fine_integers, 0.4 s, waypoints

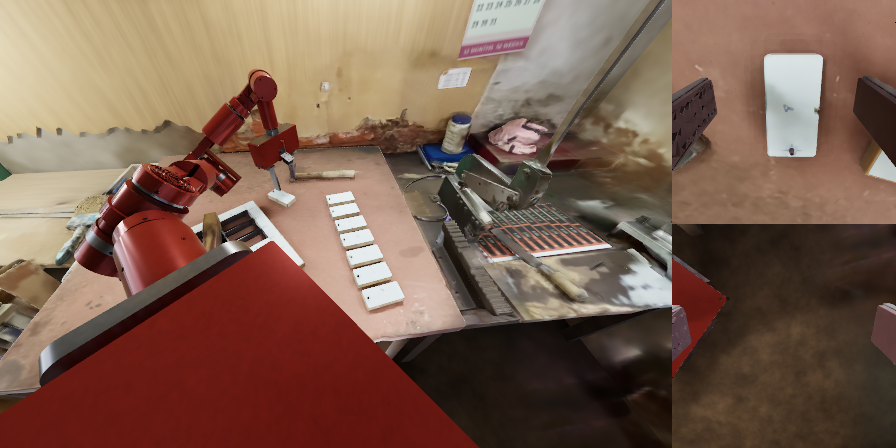R 369 -404 144, 22 4 -97, 61 -79 10, 94. L 411 615 96, 2 -7 -100, -97 -23 -1, 73. Base. Head 46 47. Camera 95 42 559, 48 48 -74, 71 -70 1
36879,-40359,14375,29191,10160,3474,9393,41080,61509,9624,24313,-19203,950,7340,0,0,0,7981,8203

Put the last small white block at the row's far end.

36858,-40357,14374,29197,10165,3476,9393,40237,61985,9440,24135,-19282,1002,7408,0,0,13,7981,8201
